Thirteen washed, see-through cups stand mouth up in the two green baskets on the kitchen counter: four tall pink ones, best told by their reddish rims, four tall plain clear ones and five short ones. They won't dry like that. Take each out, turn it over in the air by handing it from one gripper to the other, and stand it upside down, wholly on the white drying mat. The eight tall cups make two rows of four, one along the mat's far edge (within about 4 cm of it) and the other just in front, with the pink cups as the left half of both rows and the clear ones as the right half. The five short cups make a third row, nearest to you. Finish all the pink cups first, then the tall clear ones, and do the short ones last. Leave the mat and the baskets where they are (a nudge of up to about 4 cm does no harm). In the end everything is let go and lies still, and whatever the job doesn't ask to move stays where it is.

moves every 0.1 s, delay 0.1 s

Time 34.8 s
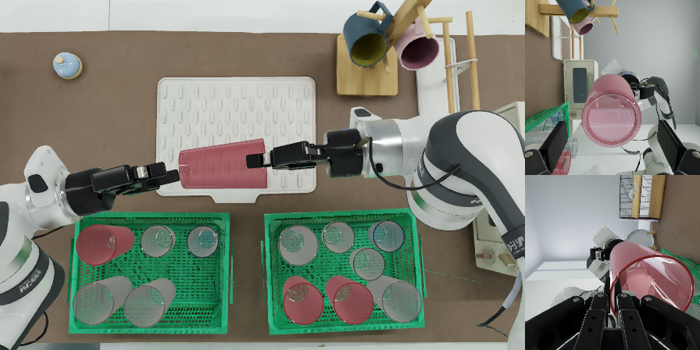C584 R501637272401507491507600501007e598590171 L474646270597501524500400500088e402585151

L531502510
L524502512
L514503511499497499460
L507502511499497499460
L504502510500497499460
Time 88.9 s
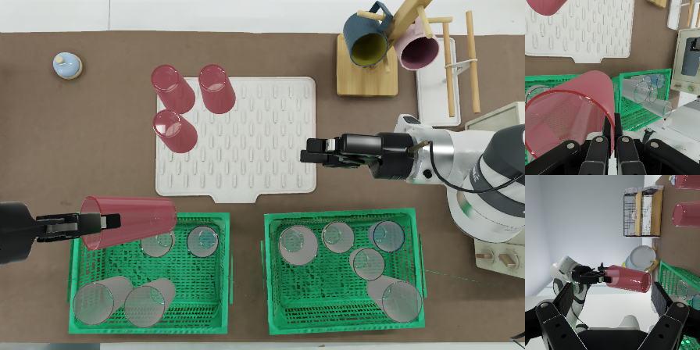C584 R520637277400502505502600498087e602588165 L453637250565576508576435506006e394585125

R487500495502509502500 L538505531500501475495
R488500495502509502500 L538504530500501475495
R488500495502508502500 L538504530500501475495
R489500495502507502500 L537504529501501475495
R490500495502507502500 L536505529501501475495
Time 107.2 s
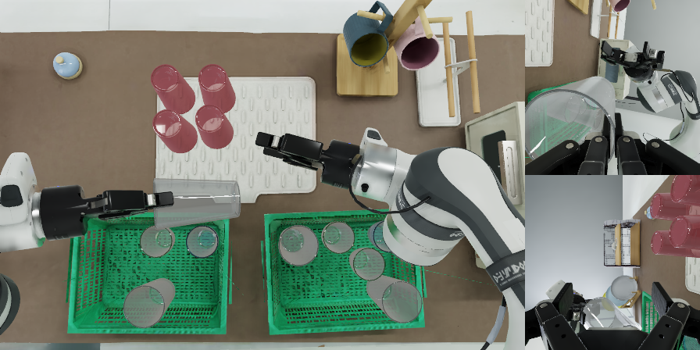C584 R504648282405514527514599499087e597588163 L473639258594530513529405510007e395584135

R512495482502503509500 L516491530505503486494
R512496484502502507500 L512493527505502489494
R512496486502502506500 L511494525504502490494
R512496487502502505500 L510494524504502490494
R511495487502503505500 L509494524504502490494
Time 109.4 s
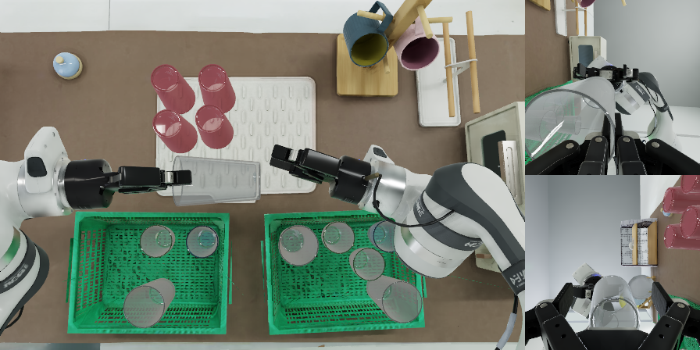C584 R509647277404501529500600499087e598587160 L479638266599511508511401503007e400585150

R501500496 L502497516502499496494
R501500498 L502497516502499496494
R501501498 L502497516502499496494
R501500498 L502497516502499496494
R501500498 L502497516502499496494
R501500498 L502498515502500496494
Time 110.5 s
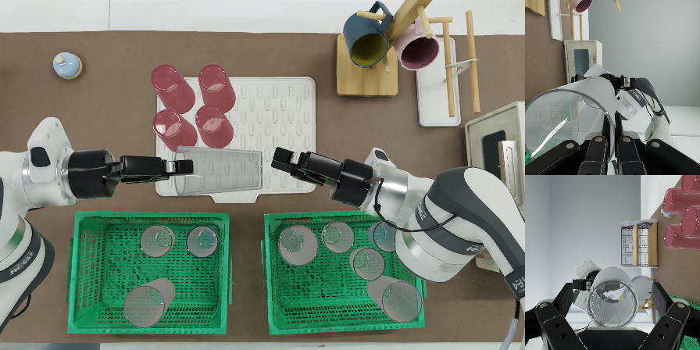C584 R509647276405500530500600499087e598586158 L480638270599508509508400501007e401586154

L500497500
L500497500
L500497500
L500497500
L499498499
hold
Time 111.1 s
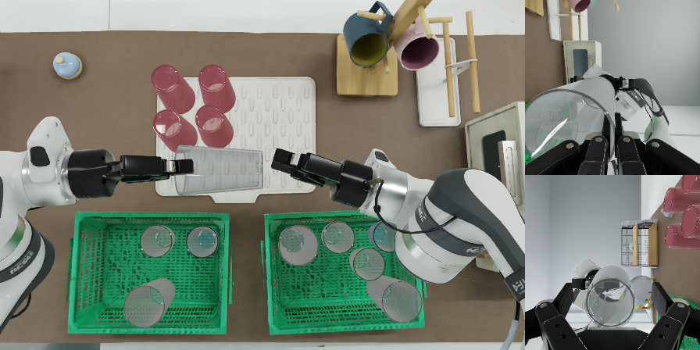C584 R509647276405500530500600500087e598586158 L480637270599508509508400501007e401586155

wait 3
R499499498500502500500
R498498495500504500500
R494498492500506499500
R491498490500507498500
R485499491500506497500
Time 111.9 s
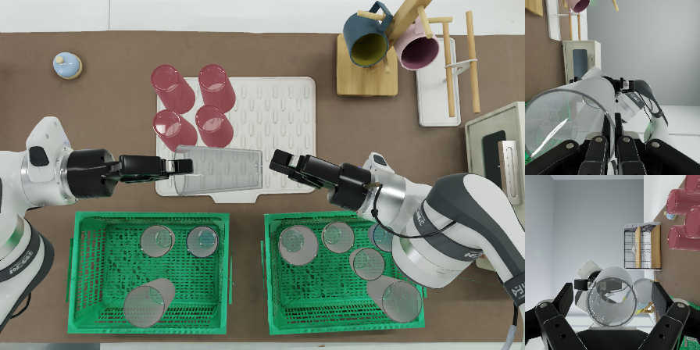C584 R508646275406498533498600500087e598586156 L480637270599507509507400501007e401586155

R479500493500504497500
R476501496499503497500
R474502499
R478502502
R482500505
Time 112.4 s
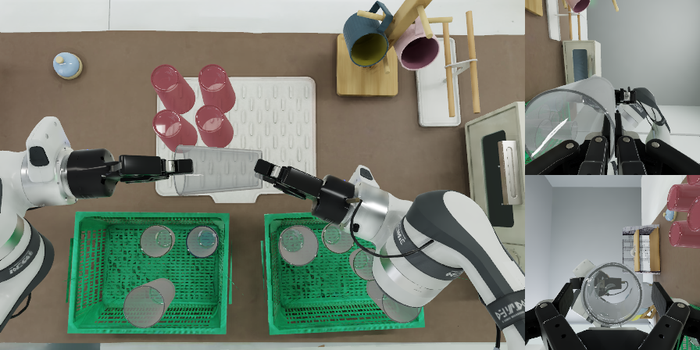C584 R501646272407500537500600500087e596586153 L480637270599507509507400501007e401586155

R488499507500500499460
R493499509500501499460
R495500509500501499460
R495500509500501499460
R496500508500501499460
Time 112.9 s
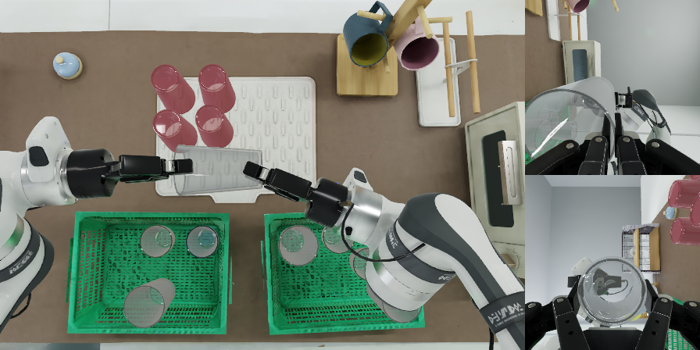C584 R499646271407501537501600500068e596586152 L480637271599507509507400501007e401586155

R497500508500501499460
R497500508 L500500499500500501525
R498500508 L499500499500500501525
R501500508 L495500499500500501525
R504499507 L490500498500500501513
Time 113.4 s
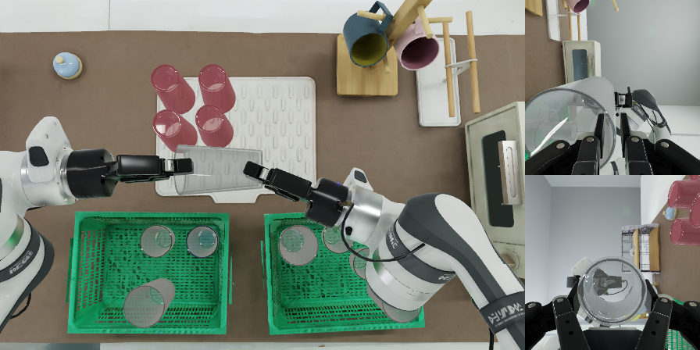C584 R499646271407501537501600500068e596586152 L480637271599507509507400501025e401586154

R504499507 L476499497
R504499506 L464498495
R503499506500499494490 L455499492
R502500506501498489490 L450500489500501504500
R502500512502497481490 L455502485499501509500
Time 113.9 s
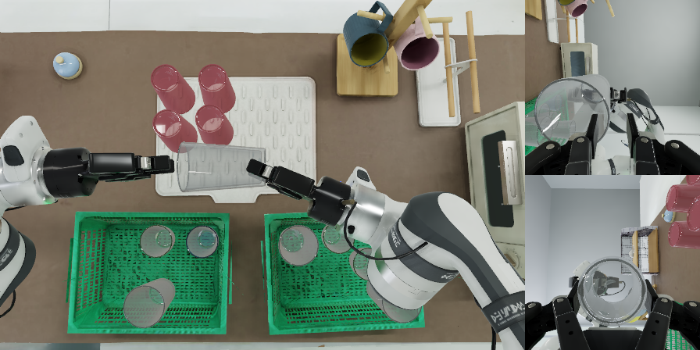C584 R501647272408502538503600500068e596586152 L470635271599505510505400500031e399586153

R502496519502496476490 L462503482498501513500
R502492530502496474490 L474503476497501519500
R501491539503497473490 L482502471496500523500
R501492547503497473490 L489503468496499528500
R500496553503498473490 L494504464497498530500
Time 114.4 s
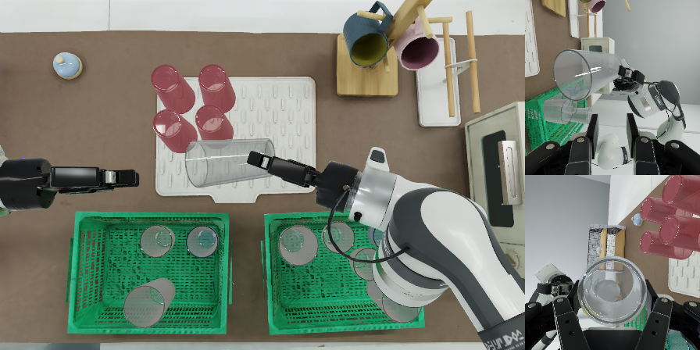C584 R504647276411530534534594506068e596586153 L459635264598521507521402501031e395585145

R499500559502498474490 L496504462497497532500
R498502563503498475490 L495506461497497532500
R498501564503498475490 L494508462498496532500
R498500565504498476490 L492511463499496532500
R497499565504499476490 L492515465499496532500
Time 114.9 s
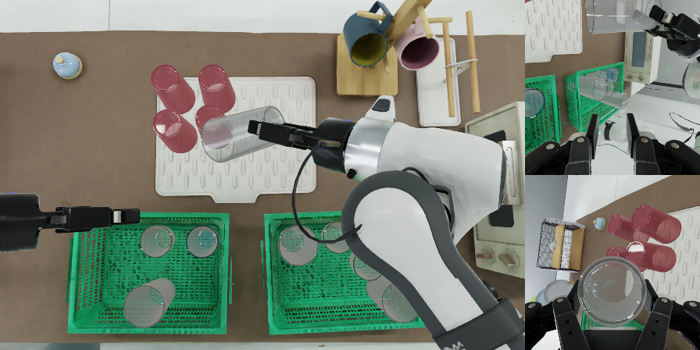C584 R507648291426560531566574513068e595588163 L460635249584554504554416504031e394585128

R497498565504499476490 L492518466499496532500
R498499563504498475490 L491523467499495532500
R499500563504498475490 L490527468500495532500
R499502561504498475490 L490532468500495532500
R499504559504498475490 L489534469500496531500
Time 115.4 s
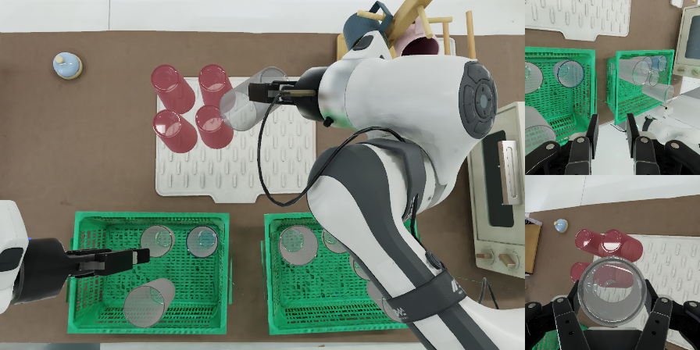C584 R509648307449580531586547520068e592595178 L461642234559581501581441506031e396587116

R496505548504500482490 L488526478501496524500
R495510543504500482490 L487527479501496523500
R497515539505500480490 L486530478501496524500
R498513534505501482490 L486527481501496521500
R496519531506501482490 L488530480501496521500
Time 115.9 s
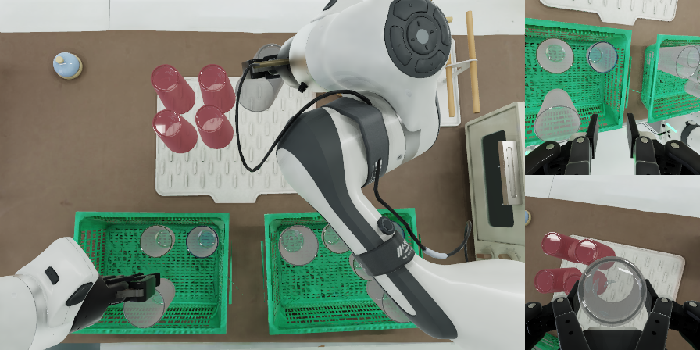C584 R510651317469590531594524525068e585605191 L461653223535594499593465506031e399589110

R497526529506501482490 L487532479502496522500
R498525525506501484490 L486528482502496520500
R497532522505502487490 L487529482502496519500
R497537519505503490490 L487530482503497519500
R498533517505503492490 L486524487503497517500
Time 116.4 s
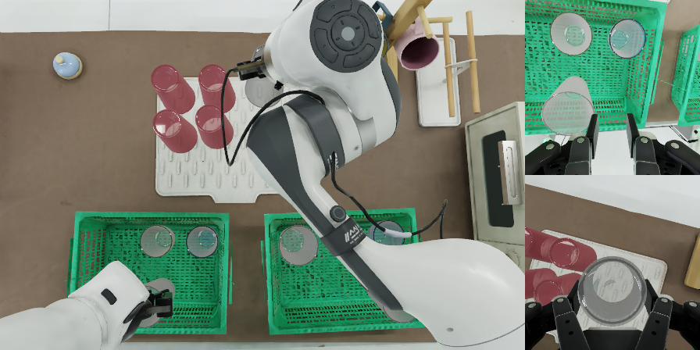C584 R510661321484593532596507529068e579612196 L461665214517599497598484507031e401591106

R498536516505503495490 L487524489504497516500
R498540515506503496490 L487523491504497515500
R498538513506503497490 L488519494505497513500
R497540511505503497490 L489518496505497512500
R495538510505502497490 L490516499506497510500
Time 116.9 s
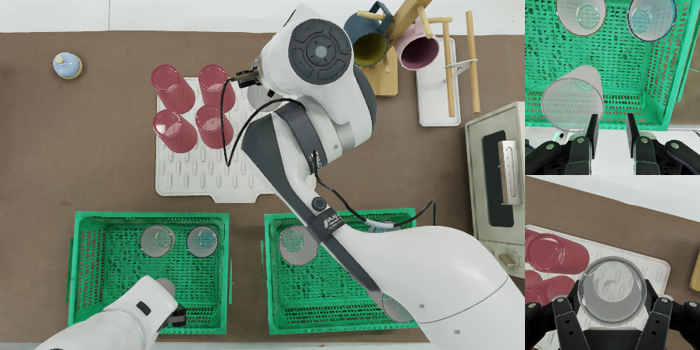C584 R510674323487594532596504528068e578615198 L460675206503600494600497507031e403592105

R495534511505502497490 L490514502506497509500
R493530512506502497490 L491511504506498508500
R491525513506502497490 L491508506506498507500
R490520513506502497490 L492506508507498507500
R490517513505502497490 L492504509507498506500
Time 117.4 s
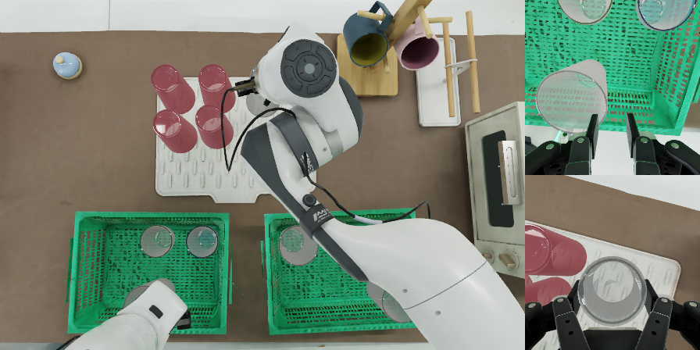C584 R508686323487594532596504528068e577617199 L460681203498600493600502507031e403592104

R491512513506502497490 L493502509507498506500
R491510515506502497490 L493501510506498505500
R491509516506502498490 L493501510506498505500
R490509516506502498490 L493501510506498505500
R489509517506502498490 L494501510507498505500
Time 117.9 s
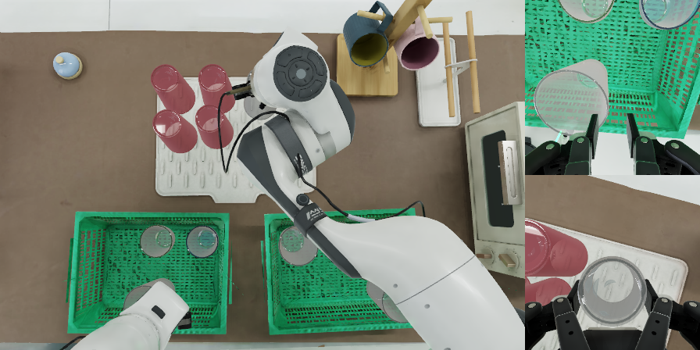C584 R507689323487594532596503528068e576618200 L459683203497600494600504507031e404592104

R489508517506502498490 L494501511507498505500
R489506517506502497490 L494500511507498505500
R490504517506502497490 L494499510506498505500
R492503517506503497490 L494498510506498505500
R493502517506503497490 L494498510506498505500
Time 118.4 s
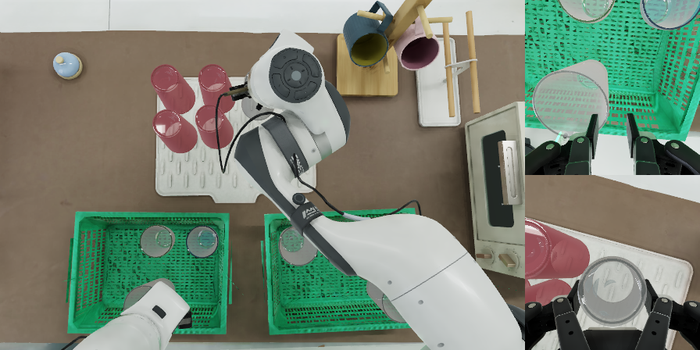C584 R505691323487594532596503528068e575619201 L459683203497600494600504508031e404592104

R494502516506502497490 L494498510506499505500
R494502515506502497490 L494498510506499505500
R494502515506502497490 L494498510506499505500
R494502515506502497490 L494498510506499505500
R494502515506502497490 L494498510506499505500
R494502515506502498490 L496498509505498504500
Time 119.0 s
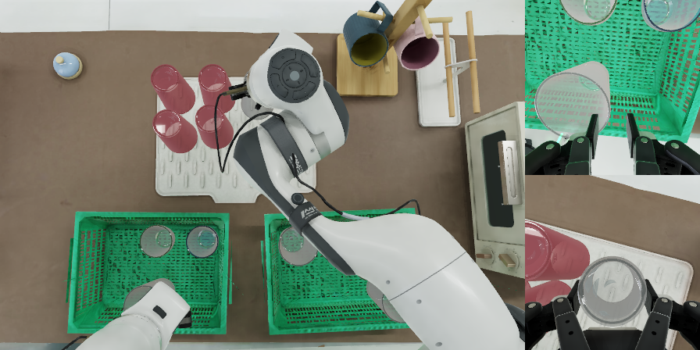C584 R505691324487594532596503528068e575620201 L459683203495600496600505508031e404592104

R494502515506502498490 L497498506504498502500
R494502513505502498490 L497498504
R495501513504501498490 L497498503
R496499512504501498490 L497498503
R496499512504501499490 L498499502
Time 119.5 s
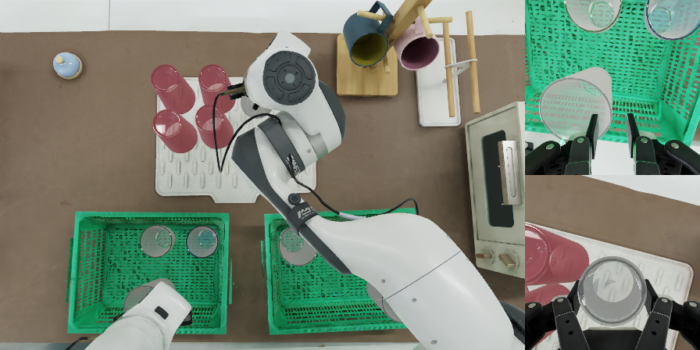C584 R505692324489594534596502527068e574621201 L458683205493600499599507509031e404592103

R497499511504501498490 L498499502
R497500510504501498490 L498499502
R497500510504501498490 L498499502
R496500510504501498490 L498499502
R496500510504501499490 L498499501
R496500510504501499490 L498499501
R496500510504501499490
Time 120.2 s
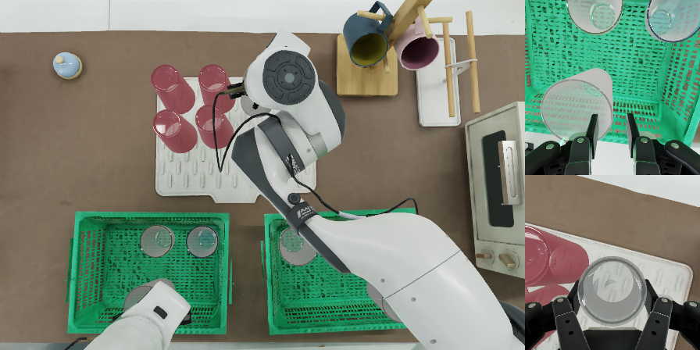C584 R505692325489593534596502527068e574621201 L458683205493600499599507510031e405592103

R496500510504501499490
R496500510504501499490
R497500509503501499490
R497500507
R498499505
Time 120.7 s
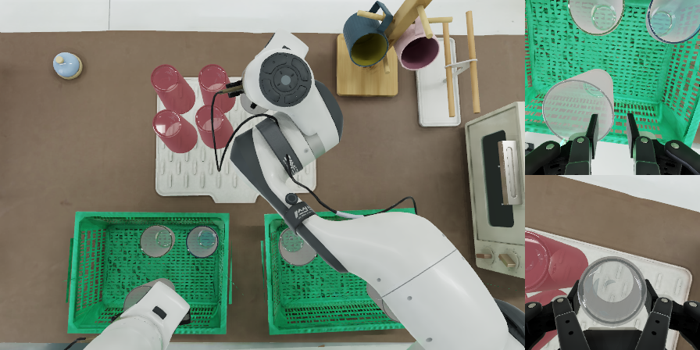C584 R504692326489593536596501527068e574622202 L458683205493600500599507510031e405593103

R500499503
R500499502
hold
hold
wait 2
R501500499 L500511500
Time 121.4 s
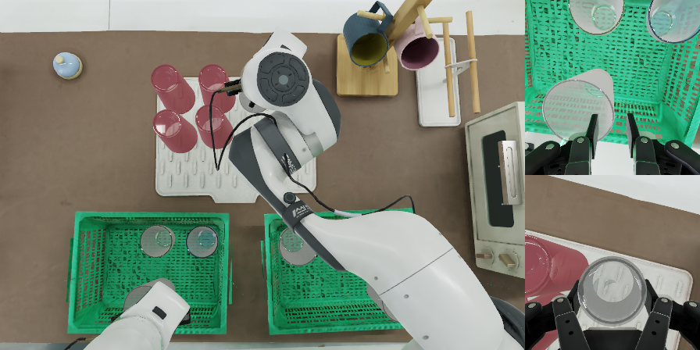C584 R503692327489592537596501526068e573623202 L458683205493600500599507510031e405593103

R501501498 L499521500
R501503497 L498529499
R501505498 L499533499
R501507498 L501528499
R501508498 L504522499497500499500
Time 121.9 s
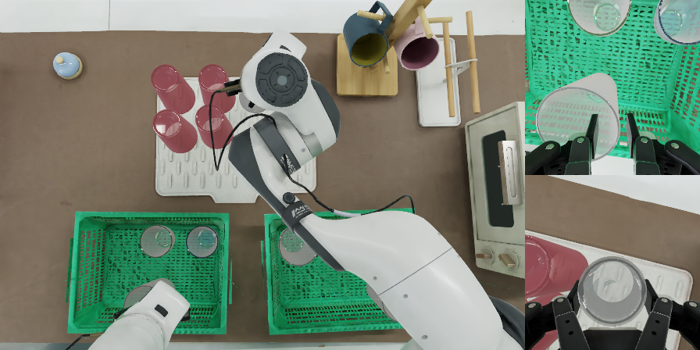C584 R503692327490592537597500526068e573623202 L456690205491600502599509510031e405593102

R501507498 L507513499497500498469
R502506498 L509507500496500498469
R502503497500500500514 L510504500496500497470
R502502496500500500512 L510503500496500497487
R502501496500500500512 L510503500496500497493
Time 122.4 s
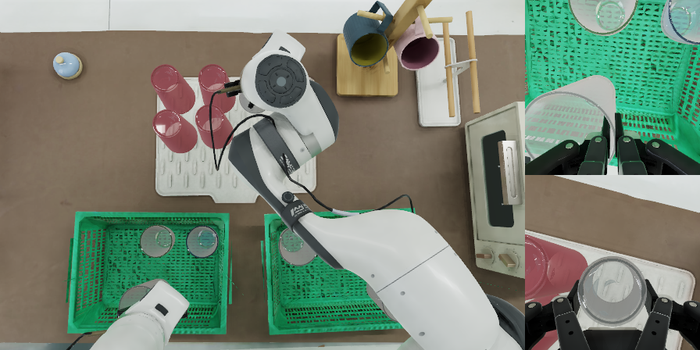C584 R503694327490592537597500526071e573624202 L454693205490599503599510510007e405593102

R502501496500500500507 L510502500496500497493
R503497495 L510498500496500497493
R503493495 L510494500496500497493
R503481495 L510482500496500497493
R503469495 L510469500496500498493
R504460492498500501500 L510459500496500496493
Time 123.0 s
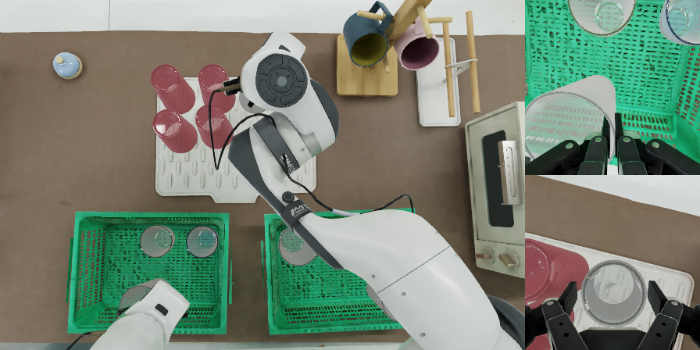C584 R503692328489592538597501526080e573623202 L455691206491600503599509510007e405593102

R504456490497500502500 L508453500497500495493
R504456485495499509507 L507451505498500488493
R502458480493499516507 L507451509499501482493
R503459471491498522507 L511452516499502476493
R506460464490497525500 L516453521498503472493
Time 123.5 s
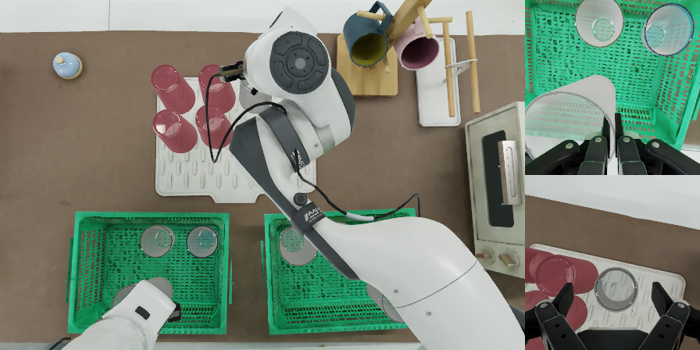C584 R503675328482591538597510523087e576619200 L456676210501600504599499512007e403594100

R507461455490496527500 L521453528499503470493
R507463448491496527500 L525454535499503469493
R507466443491497527500 L528455540500503468493
R508470440492497526500 L529457545499503468493
R508477441493498524500 L529462547499503469493
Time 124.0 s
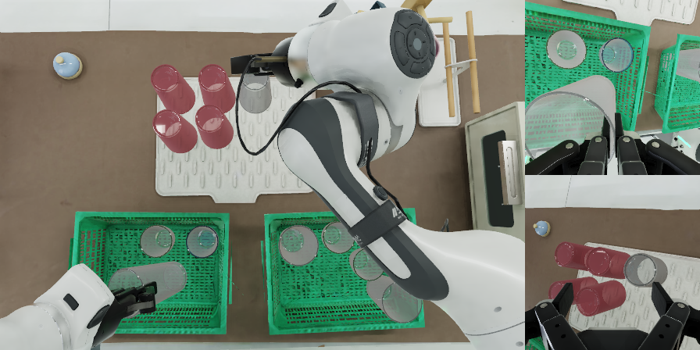C584 R503658320449581528586546521087e588607194 L460659220535594507593465510007e398593102

R509482444494498523500 L529466548499503471493
R508491452495499517500 L526475541498503477493
R507494453496499517500 L525477542499503477493
R506495453496499519500 L526476545499503475493
R505498459497499515500 L522480539499503479493
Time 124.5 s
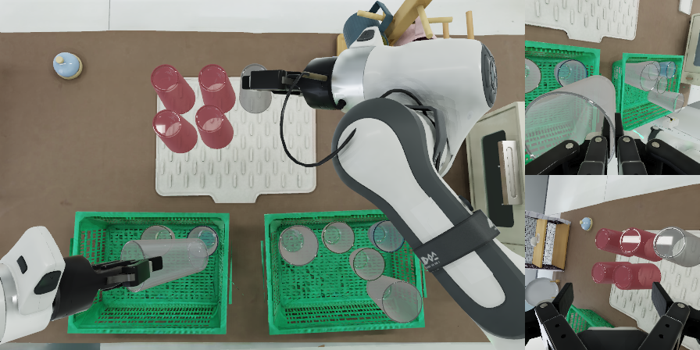C584 R505649307427565522568571517087e596597184 L466648233561579508578438508007e395589111

R508500457496500516500 L521481544500502478493
R507499453495500519500 L523480548500502475493
R505500457497499515500 L520484541500501480493
R508502455497499516500 L519487546500501478493
R507501452496499519500 L521487550501501476493
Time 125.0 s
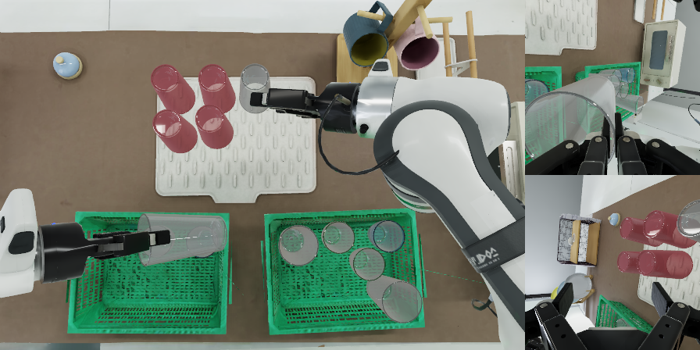C584 R506647299414547519549586512087e599593177 L470642244579560508560420506007e394586122

R507502449495499523500 L522487554502501472493
R509504451495500522500 L520491553501502473493
R509504459497501517500 L516494544501502479493
R507503464498501515500 L515495541501502481493
R505501467498501514500 L514494537501501483493
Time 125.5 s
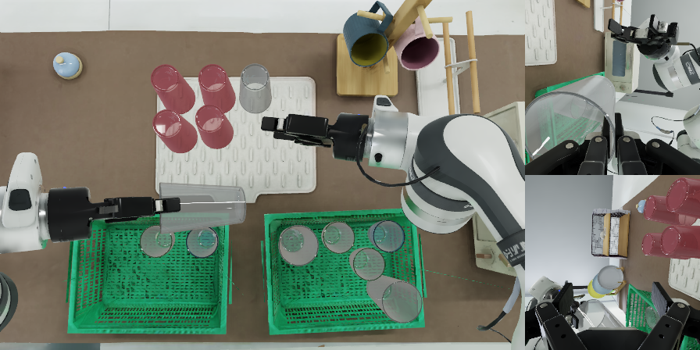C584 R507647288404524515525597505087e601590171 L475639256593536509535407504007e395584135

R505500469499501513500 L513493533502501483493
R506501474500502510500 L510495528501501487493
R507500477500502508500 L508496526501500488493
R507499478500502508500 L507495525501500489493
R506498478501502508500 L507495525502500488493
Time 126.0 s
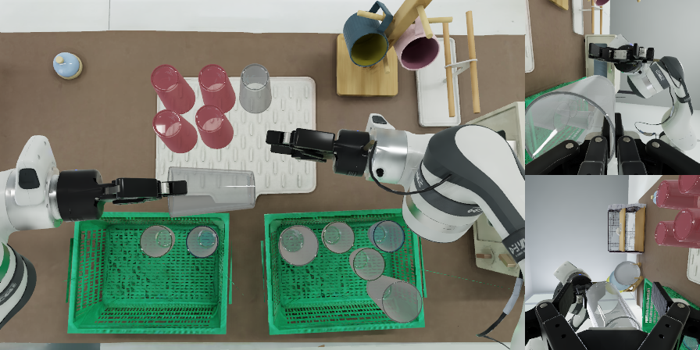C584 R507647282402511514511599500087e601590170 L478638262597522509522402503007e398584144

R507499479501503508500 L507496525502500489493
R507500480501503507500 L507498525502500489493
R507500481501503507500 L507498525502500490493
R507499483501503506500 L506498522502500492493
R507499484502503504500 L505498520501500493493
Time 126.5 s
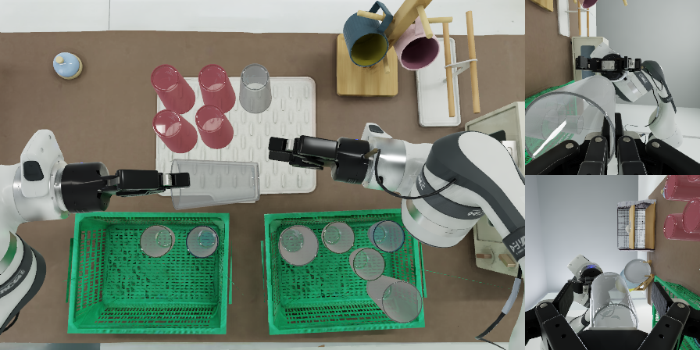C584 R507647280401503514503600498087e601590169 L479638265599513509513401502007e399585148

R507499486502503503500 L504498518501500494493
R507499487502503502500 L503497517501500495493
R507499487502503502500 L503497517502500496493
R507499488503503502500 L503497516502499496493
R507499488503503502500 L503498516502499496493
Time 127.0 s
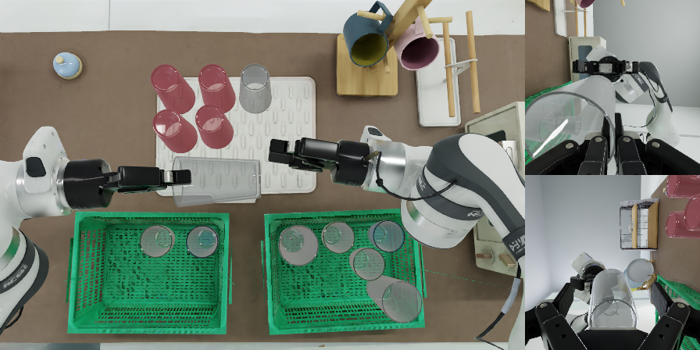C584 R507647279401502514501600498087e601589169 L479637266599511509511401502007e400585150

R507499488503503501500 L503499516501499496493
R506499488502503501500 L503499516501499496493
R506499488502503501500 L503499516501499496493
R506499488502503501500 L503499516501499496493
R506499488502503501500 L503499516501499496493
R506500488502503501500 L503500514501500497493
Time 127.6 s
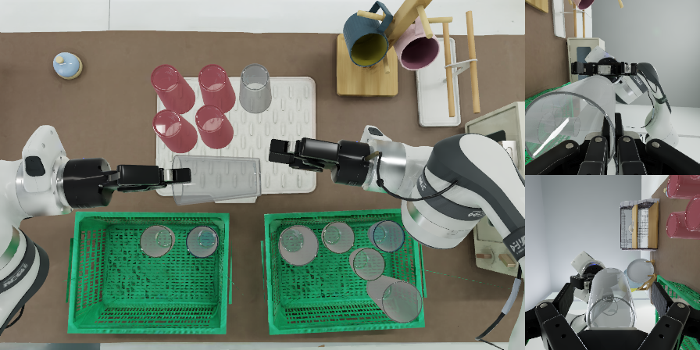C584 R507647279401501514501600498087e601589169 L479637267599510509510401502007e400585151

R506501488 L502501510
R504503489 L501500506
R503503491 L501499502
R502504493 L500497500
R502504494 L500497499
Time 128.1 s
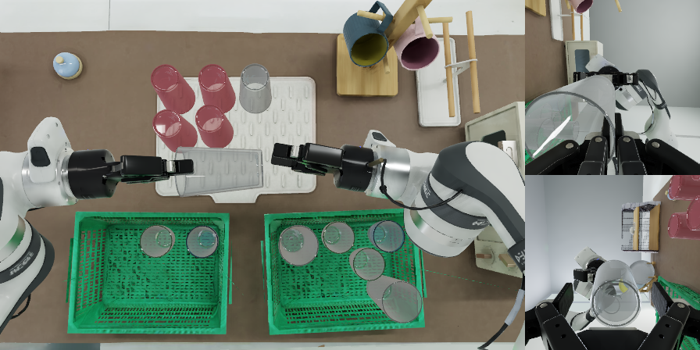C584 R509646277401501516501600500087e601588166 L480638270599509509509400501007e401586154

R502504494 L499497499
R502504494 L499497499
R501504494 L499497499
R501504494 L499497499
R501504494 L500498499
R501504494
R501504494
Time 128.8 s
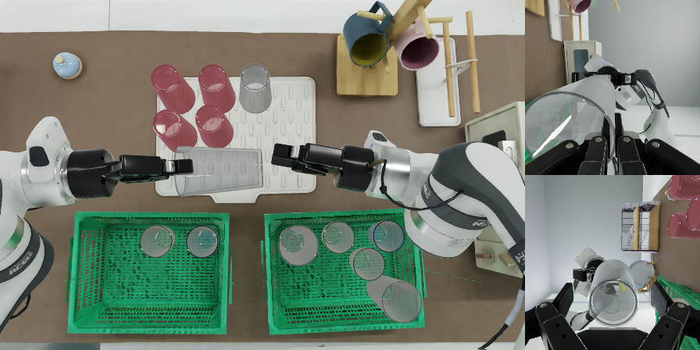C584 R509646277401501516501600500087e601588165 L480637271599508509508400501007e401586154

R501504495
R501502496
hold
hold
hold
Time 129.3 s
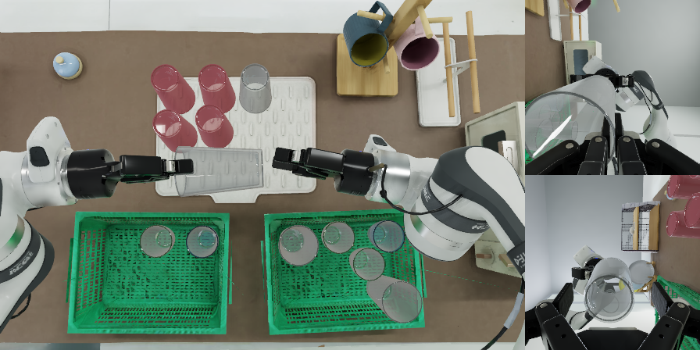C584 R509647276401500517500600500087e600588165 L480637270599508509508400501007e401586154

hold
hold
hold
hold
R498499497500502500500
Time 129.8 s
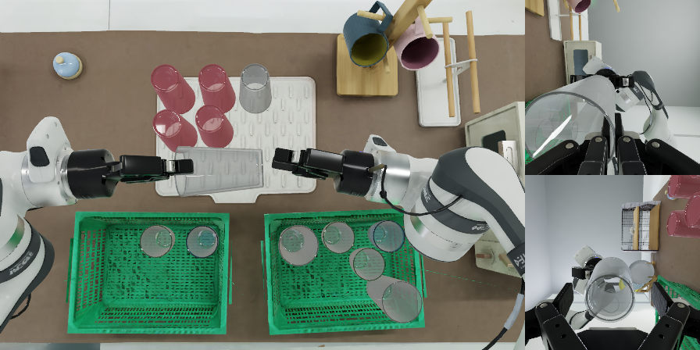C584 R509647276401500517500600500087e600588164 L480637270599508509508400501007e401586154

R496498493500505500500
R489499492500504500500
R483501493500503499500
R476502496
R471502500
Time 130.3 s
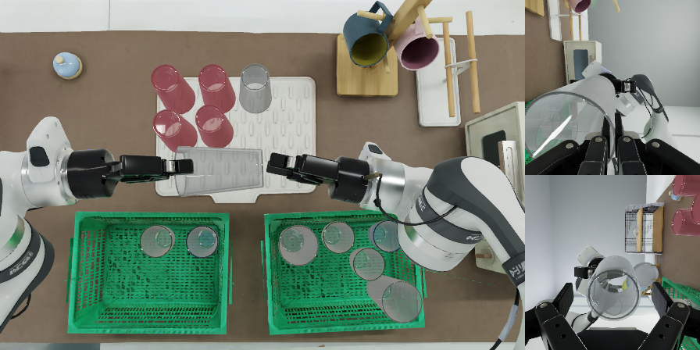C584 R506646273402498520498600500087e599587162 L480637270599508509508400501007e401586154

R474502502
R477501504
R485500507500501499460
R491499509500501499460
R495499510500501499460
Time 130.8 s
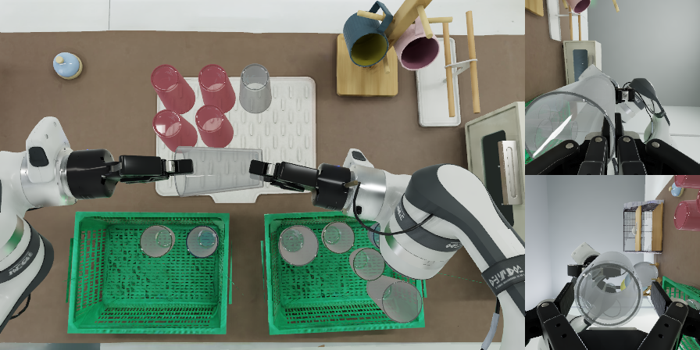C584 R499646271402499520499600500077e597587161 L480637270599508509508400501007e401586154

R496500509500500499460
R497500508500500499460
R498500508500500499460
R498500508 L500500499500500500525
R499500508 L499500499500500500525
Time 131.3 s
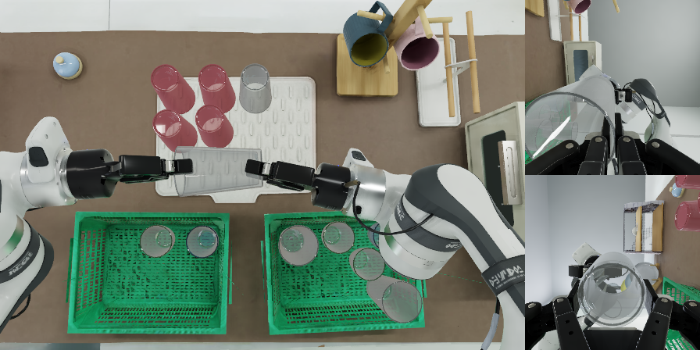C584 R499646271402499520499600500068e597587161 L480637271599508509508400501007e401586154

R502500508 L496500499500500500525
R505500508 L493501499500500500513
R505500507 L480503498
R505500506 L468504497
R503501505500499494490 L456505496
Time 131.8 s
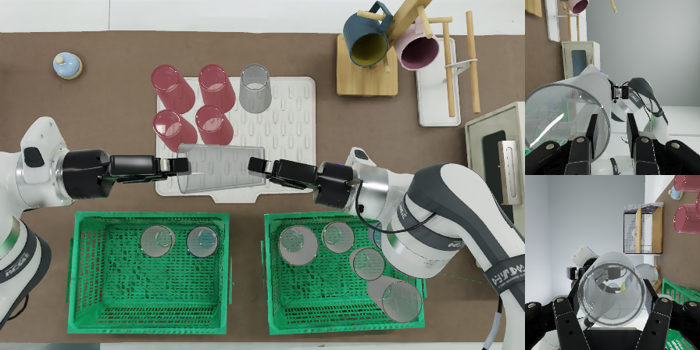C584 R501646272402499521499600500068e598587161 L478635270599507510507400500032e400586153

R502501505501499490490 L449507494
R501500505501499489490 L457508492
R504497511501498483490 L457509492500502503500
R506496517500498478490 L457510491500502503500
R505494517499499481490 L467510492500502503500
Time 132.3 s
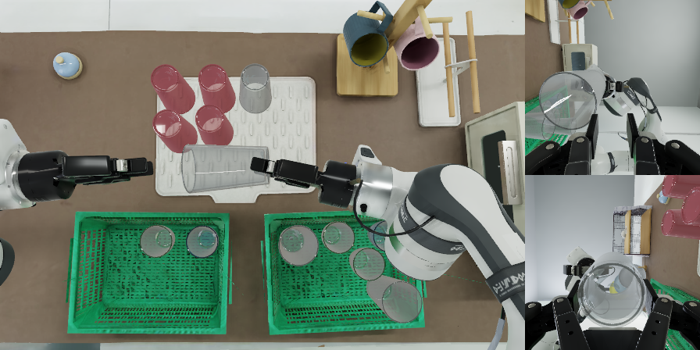C584 R502649273403510521511599502068e597587159 L463634270599505511505400501032e397585152

R510492527500500480490 L466510493499502503500
R514495533500500477490 L466510492499502503500
R519496543500500474490 L468510493499502503500
R521494550501500474490 L469511494499501503500
R522495556501500474490 L477511495500501502540
